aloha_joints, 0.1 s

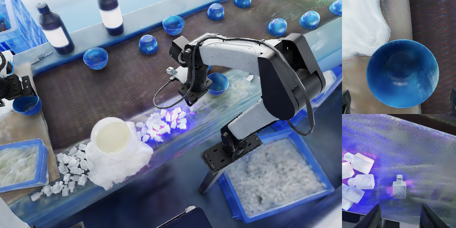R joints 8 78 47 -58 0 -8, 204 -279 59, 0 0 -100, 27 -96 0, 38. L joints -8 126 111 -62 1 0, 482 242 100, 25 -4 -97, -14 -99 1, 98. Camera -121 -4 712, 42 -24 -87, -50 -87 0
[-0.137, 2.191, 1.945, -1.074, 0.010, 0.005, 1.00, 0.147, 1.367, 0.814, -1.019, -0.003, -0.132, 0.38]

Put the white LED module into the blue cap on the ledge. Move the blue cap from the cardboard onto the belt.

[-0.138, 2.193, 1.948, -1.081, 0.008, 0.002, 1.00, 0.149, 1.367, 0.815, -1.028, -0.002, -0.129, 0.38]
